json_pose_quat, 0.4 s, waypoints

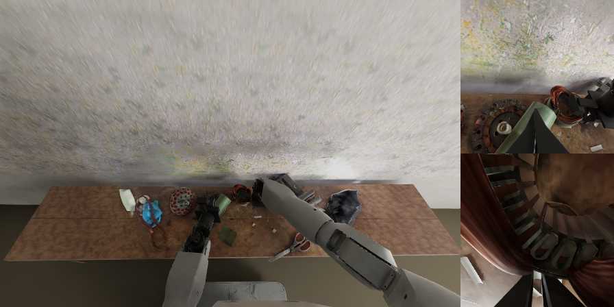R 535 -93 12, 0 0 -100, 99 -12 0, 8. L 474 132 199, 91 -21 -35, -13 -96 24, 0. Base. Camera 161 60 968, 60 0 -80, 0 -100 0
{"right": {"position": [0.535, -0.093, 0.012], "rotation": [0.000, 0.750, 0.662, 0.001], "gripper": 0.008}, "left": {"position": [0.474, 0.132, 0.199], "rotation": [0.137, 0.821, 0.011, 0.554], "gripper": 0.000}, "base": [0.000, 0.000, 0.000]}

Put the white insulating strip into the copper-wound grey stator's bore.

{"right": {"position": [0.534, -0.088, 0.066], "rotation": [-0.018, 0.738, 0.674, 0.015], "gripper": 0.005}, "left": {"rotation": [0.136, 0.822, 0.012, 0.553]}}
